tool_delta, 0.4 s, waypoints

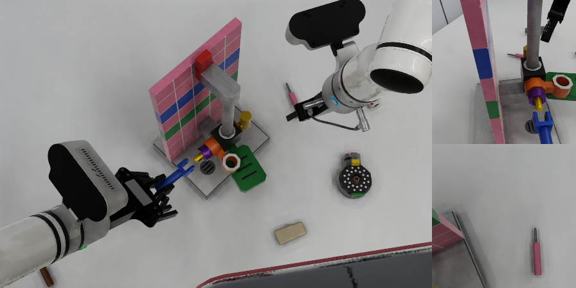R 157 749 342, -8 97 25, 94 0 33, 23. L -79 724 211, 53 69 49, 65 3 -76, 12. Camera 831, 0 93 36, 100 0 0

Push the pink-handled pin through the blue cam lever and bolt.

R518500563500500500501 L500500500500500500488
